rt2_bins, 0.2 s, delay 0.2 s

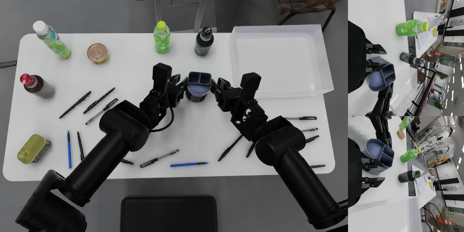R 588 -179 82, 79 34 -51, 25 -94 -24, 25. L 602 -54 82, 68 -51 -52, -46 -85 24, 24. Camera 302 6 847, 22 -4 -98, -4 -100 3

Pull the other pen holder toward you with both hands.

0 106 128 128 129 127 132 192 105 128 128 128 129 132 193
